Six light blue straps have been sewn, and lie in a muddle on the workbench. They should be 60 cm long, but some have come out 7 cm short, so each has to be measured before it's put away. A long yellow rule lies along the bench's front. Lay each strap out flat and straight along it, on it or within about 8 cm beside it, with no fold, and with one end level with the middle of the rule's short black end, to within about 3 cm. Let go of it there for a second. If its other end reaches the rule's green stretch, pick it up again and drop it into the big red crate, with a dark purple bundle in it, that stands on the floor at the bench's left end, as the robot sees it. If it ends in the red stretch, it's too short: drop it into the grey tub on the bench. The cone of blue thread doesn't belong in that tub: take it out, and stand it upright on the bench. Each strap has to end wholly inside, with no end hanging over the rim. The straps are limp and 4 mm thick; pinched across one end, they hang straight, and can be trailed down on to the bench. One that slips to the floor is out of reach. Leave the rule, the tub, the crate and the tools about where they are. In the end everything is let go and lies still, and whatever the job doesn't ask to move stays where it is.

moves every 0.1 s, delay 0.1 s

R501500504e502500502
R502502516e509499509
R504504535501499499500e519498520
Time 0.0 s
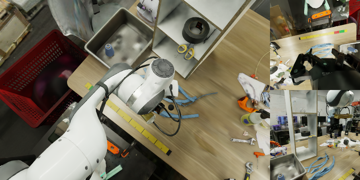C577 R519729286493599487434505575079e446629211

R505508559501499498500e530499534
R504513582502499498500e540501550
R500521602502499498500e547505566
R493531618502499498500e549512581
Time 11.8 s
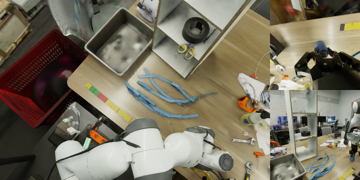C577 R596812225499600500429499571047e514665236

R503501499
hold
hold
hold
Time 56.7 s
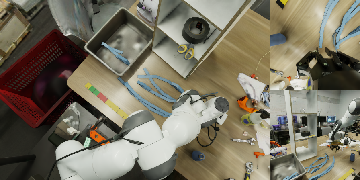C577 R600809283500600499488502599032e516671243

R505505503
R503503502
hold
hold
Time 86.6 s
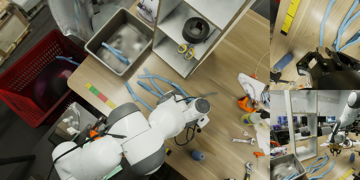C577 R579809281500600497509503600032e505660248

R499502501503502500500
R498502501503502500500
R498503500503502500500
R498502500503502500500
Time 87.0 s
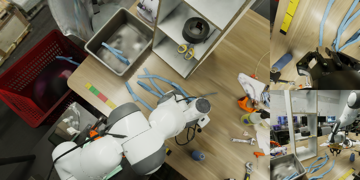C577 R579809281500600498510502599032e506660248

R498502500
R497501499
R497500500
R497500500
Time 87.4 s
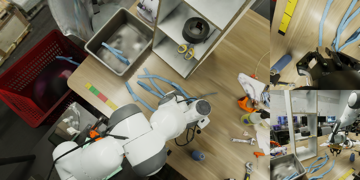C577 R579810281500600500511500599032e506661247

R498499500
R499498500
R499498499
R500498499
R495511501
R490524502
R487534503
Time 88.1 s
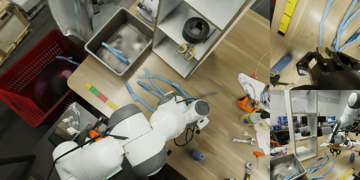C577 R578811281500600500511500599032e507662247

R487540504
R492538504
R496533504
R501525504
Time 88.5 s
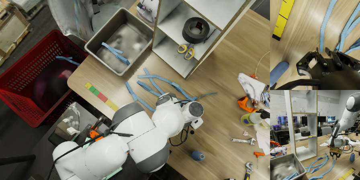C577 R573821282500600500511500599032e509666249

R504520504
R506515505
R507513506
R506511506
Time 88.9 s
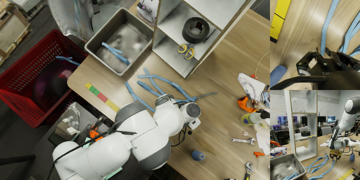C577 R573825281500600500511500599032e511669250

R506509505
R506507505
R506506505
R505505505
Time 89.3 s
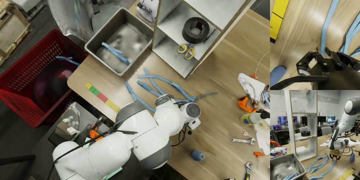C577 R573826282500600500511500599032e511670250

R505505504
R504505504
R503505502
R502503501
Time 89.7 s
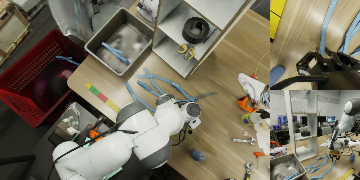C577 R574827283500600500511500599032e512671251

hold
hold
R500498498
R499498497
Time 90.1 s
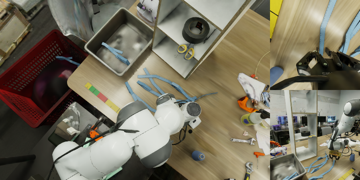C577 R575828283500600500511499599032e512672251

R499499498
R498499498
R498499499
R498499499
R498499499
R498499499499500501468
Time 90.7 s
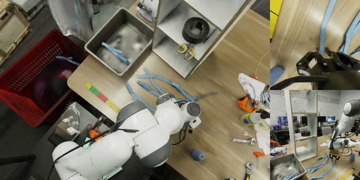C577 R575828283500600500511500599032e512672252

R498499499499500501468
R499499499500500501471
R499499499500500501480
R499499498500500501482
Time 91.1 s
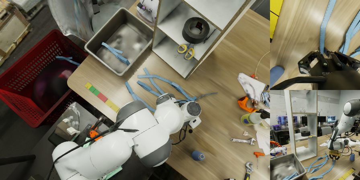C577 R575828283500600500511500599019e512672252

R499499499500500500482
R500480499500500500482
R501461499
R502432499
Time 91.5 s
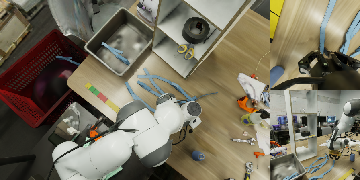C577 R575826283499600499511501599019e510668251

R502410499
R495397500
R487392500
R467401505
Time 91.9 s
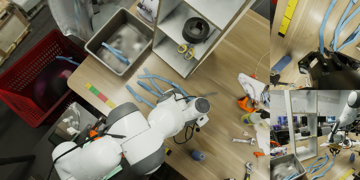C577 R577797285499600500512500599019e499653246

R450411509499501499490
R430432515499503499490
R417448519499504498490
R409462520499505498490
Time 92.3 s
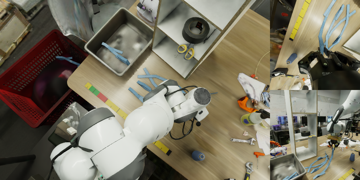C577 R562778291498600500515500599019e484641240

R407469520499506498490
R408471520499506497490
R410470521500506497490
R411469522500506497490
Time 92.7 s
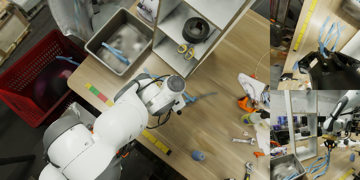C577 R534771299497600499522501598019e468633234

R412469522500507497490
R414469523500507496490
R416470523501507496490
R417471526501507496490
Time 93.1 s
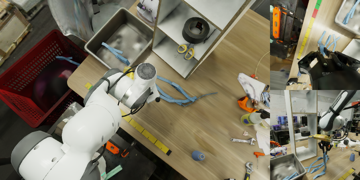C577 R507763308497600499529502596019e456630227

R418472528501507497490
R419475534501507497490
R419477539502508498490
R421479546502508499490
